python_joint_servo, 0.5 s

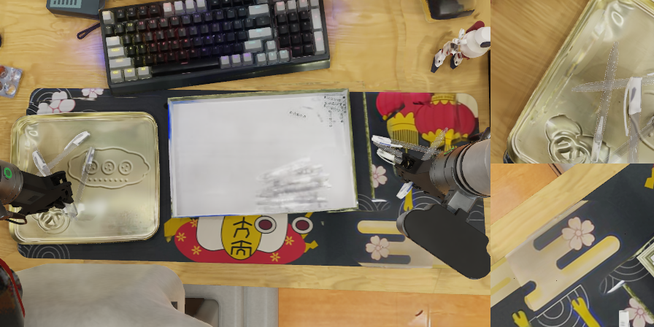R joints -5 64 -92 -104 -108 -89 45, 187 -431 64, 0 0 -100, 58 81 0, 8. L joints -46 -92 130 120 -70 -98 -120, 156 114 62, -13 -9 -99, 56 -83 0, 7. Camera 149 -202 714, 10 4 -99, 0 -100 -4
right.servo_j([-0.092, 1.109, -1.612, -1.813, -1.888, -1.546, 0.785])
right.gripper.move(0.008)
left.servo_j([-0.800, -1.609, 2.268, 2.100, -1.217, -1.713, -2.096])
left.gripper.move(0.007)

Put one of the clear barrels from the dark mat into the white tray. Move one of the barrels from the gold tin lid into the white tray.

right.servo_j([-0.029, 1.165, -1.655, -1.951, -1.943, -1.615, 1.096])
right.gripper.move(0.000)
left.servo_j([-0.793, -1.636, 2.246, 2.115, -1.192, -1.732, -2.284])
left.gripper.move(0.000)
